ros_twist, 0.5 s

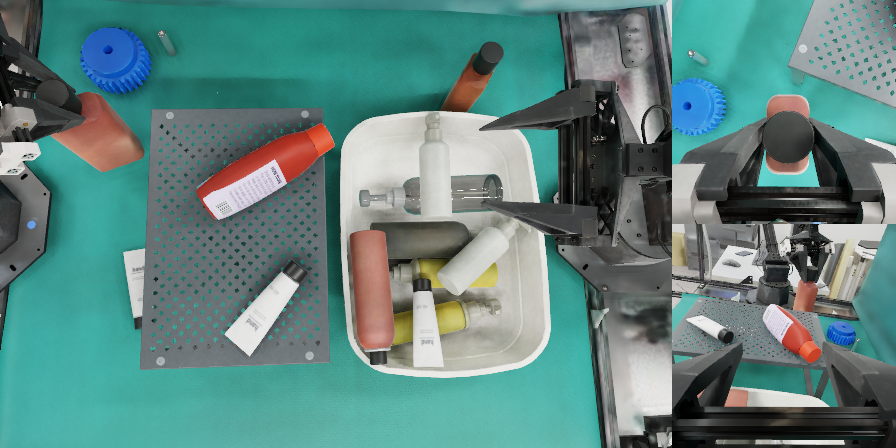R 7 -184 285, 2 100 -5, 99 -1 16, 65. L 94 262 211, 24 -50 -83, -91 -40 -3, 30. Camera -127 -8 691, 18 -5 -98, 0 -100 5

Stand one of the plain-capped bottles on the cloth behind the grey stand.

right_twist: {linear: {x: 0.000, y: 0.000, z: 0.000}, angular: {x: 0.00, y: 0.00, z: 0.00}}
right_gripper: {position: 0.065}
left_twist: {linear: {x: 0.088, y: -0.043, z: 0.017}, angular: {x: 0.04, y: -0.13, z: 0.22}}
left_gripper: {position: 0.000}
